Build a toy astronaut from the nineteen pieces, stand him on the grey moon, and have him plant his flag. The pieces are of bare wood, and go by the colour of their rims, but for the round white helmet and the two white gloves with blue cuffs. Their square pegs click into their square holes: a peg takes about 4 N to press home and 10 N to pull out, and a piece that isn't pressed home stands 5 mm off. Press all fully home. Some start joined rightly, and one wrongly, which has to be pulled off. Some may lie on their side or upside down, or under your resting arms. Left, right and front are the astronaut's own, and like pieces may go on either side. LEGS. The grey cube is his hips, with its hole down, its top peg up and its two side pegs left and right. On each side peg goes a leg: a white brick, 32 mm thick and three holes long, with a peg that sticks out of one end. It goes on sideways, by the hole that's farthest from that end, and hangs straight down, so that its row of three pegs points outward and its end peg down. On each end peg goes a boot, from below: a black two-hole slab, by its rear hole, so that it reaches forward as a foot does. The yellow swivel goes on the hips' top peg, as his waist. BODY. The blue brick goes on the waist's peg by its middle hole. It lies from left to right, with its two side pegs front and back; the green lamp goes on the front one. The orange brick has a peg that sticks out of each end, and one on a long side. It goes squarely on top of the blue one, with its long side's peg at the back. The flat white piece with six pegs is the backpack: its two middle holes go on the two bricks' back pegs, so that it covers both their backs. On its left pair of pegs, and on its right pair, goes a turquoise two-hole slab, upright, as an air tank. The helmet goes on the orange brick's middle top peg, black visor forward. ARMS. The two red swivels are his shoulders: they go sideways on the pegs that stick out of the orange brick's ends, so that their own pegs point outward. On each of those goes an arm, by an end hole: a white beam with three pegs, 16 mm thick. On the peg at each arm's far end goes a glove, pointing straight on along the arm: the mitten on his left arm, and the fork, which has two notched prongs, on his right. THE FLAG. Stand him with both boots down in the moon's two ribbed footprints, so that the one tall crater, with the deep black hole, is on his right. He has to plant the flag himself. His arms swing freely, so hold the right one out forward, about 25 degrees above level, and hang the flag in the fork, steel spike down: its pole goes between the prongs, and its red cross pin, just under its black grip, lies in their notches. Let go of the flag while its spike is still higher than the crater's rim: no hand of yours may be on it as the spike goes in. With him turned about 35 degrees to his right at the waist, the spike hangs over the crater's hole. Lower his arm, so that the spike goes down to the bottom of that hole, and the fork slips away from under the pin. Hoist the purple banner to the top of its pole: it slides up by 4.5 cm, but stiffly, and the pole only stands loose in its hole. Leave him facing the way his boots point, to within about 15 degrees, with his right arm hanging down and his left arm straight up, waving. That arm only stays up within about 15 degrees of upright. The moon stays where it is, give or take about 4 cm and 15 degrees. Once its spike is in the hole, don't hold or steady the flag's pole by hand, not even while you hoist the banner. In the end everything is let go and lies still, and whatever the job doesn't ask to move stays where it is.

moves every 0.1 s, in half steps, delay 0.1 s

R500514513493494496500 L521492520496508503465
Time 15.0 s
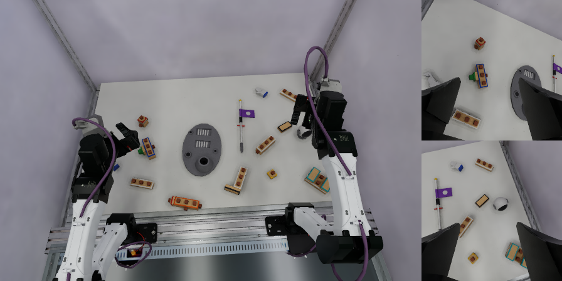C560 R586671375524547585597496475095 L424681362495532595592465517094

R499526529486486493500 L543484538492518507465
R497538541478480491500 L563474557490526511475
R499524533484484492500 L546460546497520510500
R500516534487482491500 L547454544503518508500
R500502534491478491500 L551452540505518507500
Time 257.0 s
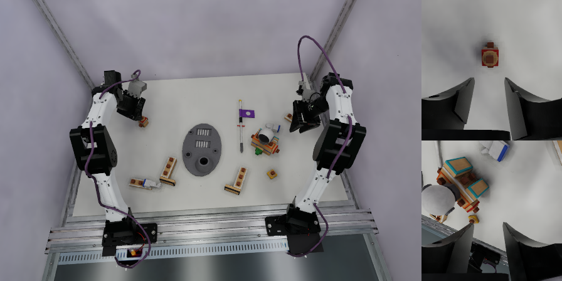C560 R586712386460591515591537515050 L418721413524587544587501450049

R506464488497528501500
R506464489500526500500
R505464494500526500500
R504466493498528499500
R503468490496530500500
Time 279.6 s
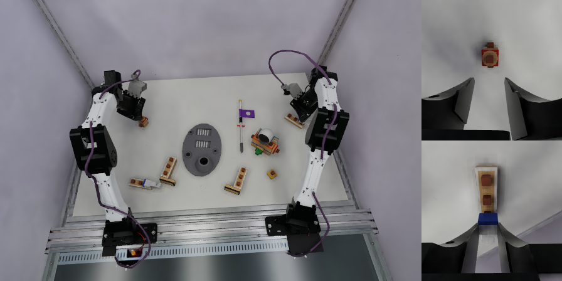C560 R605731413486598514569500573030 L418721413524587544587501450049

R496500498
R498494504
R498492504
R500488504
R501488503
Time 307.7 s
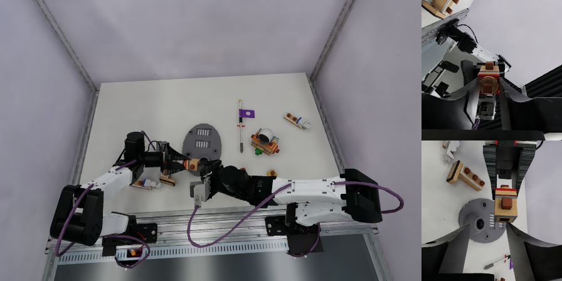C560 R490702338419538545501424565060 L480699344598519511507424564031

R468454517505500516500 L504494493
R469450513505498516500 L505492491502506496490
R469450513505496516500 L504492488502508496490
R469450513505496516500 L504492488502508496490
R469450511505496516500 L503492490502508496490
R469450511505496516500 L503492490502506496490
R469450513505496516500 L503492490502506496490
R469450513505496516500 L503492490502506496490
R469450511505496516500 L503492490502506496490
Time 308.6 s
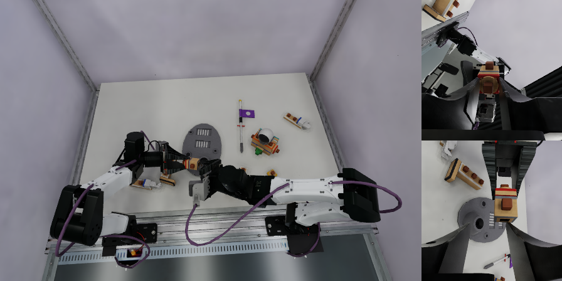C560 R490703339420538547501424564060 L479700345597520513507424564031

R470452509505496516500 L506492489502508496490
R473450509505496516500 L506492489502508496490
R473452509505496516500 L506492489502508496490
R473452509505496516500 L506492488502508496490
R473452509505496516500 L506492488502508496490
R473452509505496516500 L506492488502508496490
R471452508505496516500 L506492488502508496490
R471452508505496516500 L506492488502508496490
R473452509505496516500 L506492488502508496490
R471452508505496516500 L506492488502508496490
R500500500500500500500 L506492488502508496490
L506492488502508496490
L506492488502508496490
L506492488502508496490
R511494497 L506492488502508496490
R520490492 L506492488502508496490
R523478494502498505500 L506492488502508496490
R522468496503496511500 L502494492502506496490
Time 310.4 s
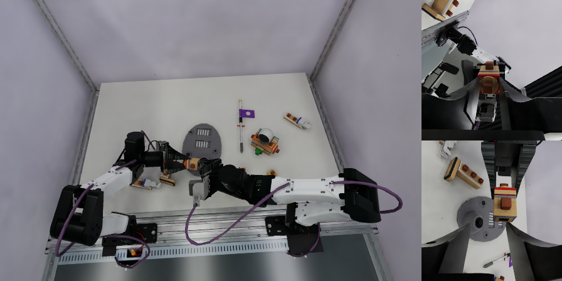C560 R490702339421539547501424564060 L480699344598519511508423564031

R512464504505492516500 L496500503
R505464512508490520500 L493506519501490503490
R499478515506494514500 L493510523500486504490
R495488513504496509500 L494510524499486506490
R495492506503498506500 L495512522499486506490
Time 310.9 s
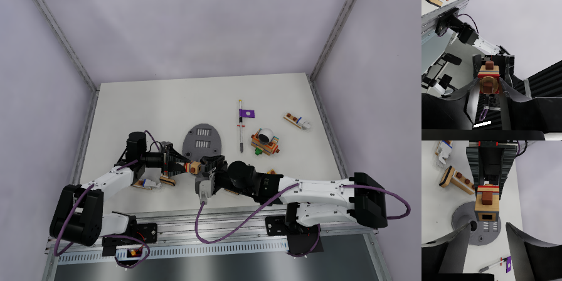C560 R491696340415531544505422563060 L481697341599515504509422562031

R497496505 L495512518497488505490
R501500507 L498508512498492504490
R503502508 L499506506
R503504506 L499504502
R505504507
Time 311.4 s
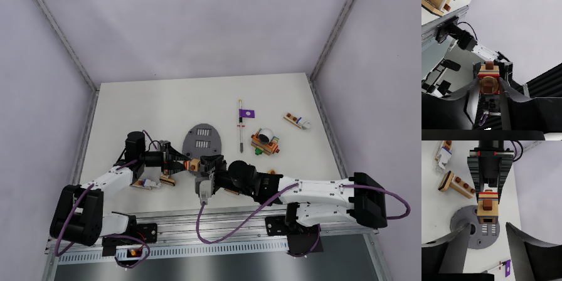C560 R490695339414528542505422562060 L480698343598517509508422562031

R505504507
R505506507
R503506504
R502504501
hold
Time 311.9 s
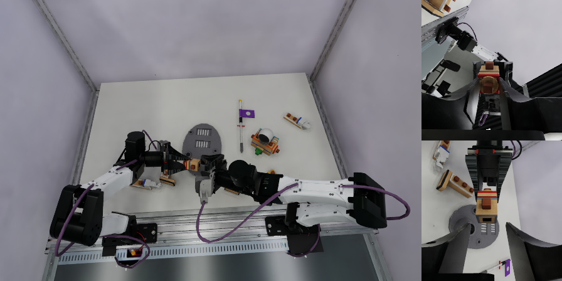C560 R490695340414528543506422562060 L480698344598518510508422563031

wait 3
R495500502500502500500
R489500503500504500500
R484500505501506498500
R483496507500508500500
R484486505501508503500
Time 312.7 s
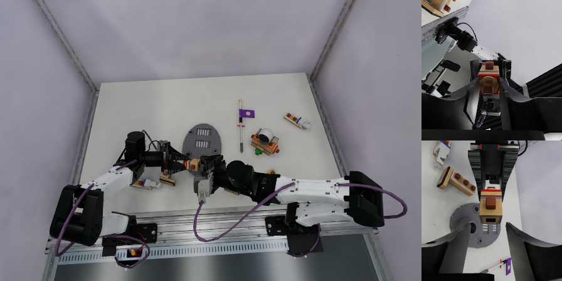C560 R490698341416531545505422562060 L480698344598518510508422563031

R479474501502506505500
R473468500503504508500
R473464500502504510500
R477462501502502510500
R483460502502502510500
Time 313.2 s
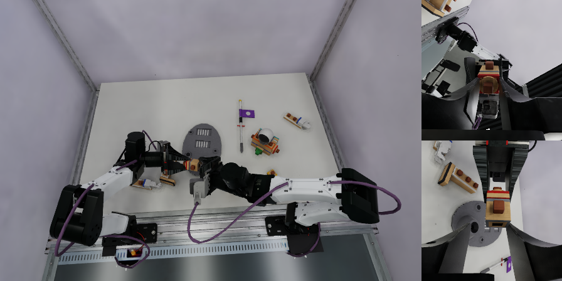C560 R488701341418533546503421562060 L480699343598518510508423563031

R484460501501502512500
R484462501501502512500
R487464500500502509500
R487468500500502509500
R492480498
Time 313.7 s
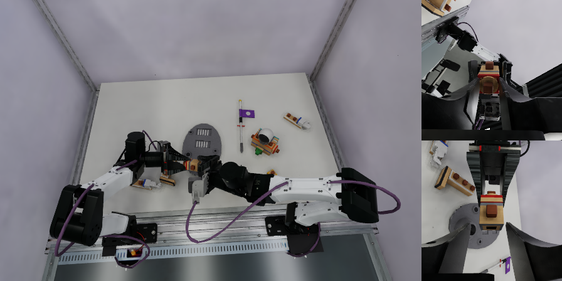C560 R487698342418531547505421561060 L480699343598518510508423563031

hold
R503506499
R503506499
R503506499
R502504501
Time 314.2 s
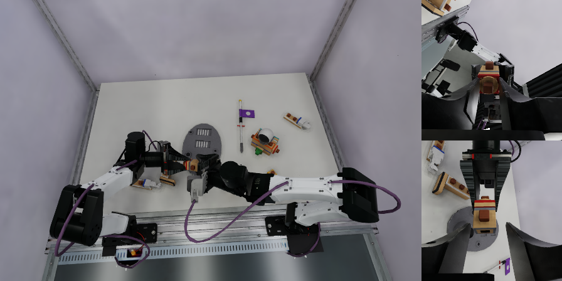C560 R486695342417529548508421561060 L480698343598518509508423563031

R502504501
R501504498
R501504498
R500504500
R502506501
R501504498499500497460
R503504499499500497460
R502504501499500497460
R503498504502500501470
R501498503502500501470
